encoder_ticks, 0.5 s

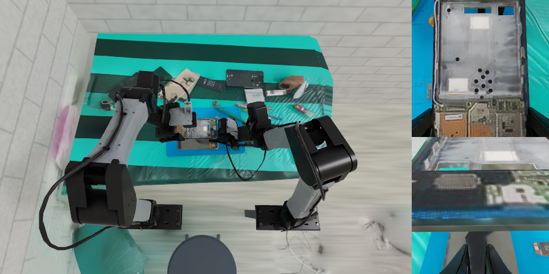R joints 19 113 39 21 -64 -49, 271 21 38, -3 94 -35, 100 3 -1, 15. L joints -3 92 64 -59 29 83, 282 129 113, 2 -49 -87, -100 -4 0, 73. Camera 29 49 824, 30 0 -95, 1 -100 1
2260,3329,2488,2292,1321,1493,15,2012,3098,2780,1381,2383,2994,73

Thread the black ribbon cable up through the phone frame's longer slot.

2260,3329,2488,2292,1321,1493,12,2014,3112,2784,1381,2381,2996,60
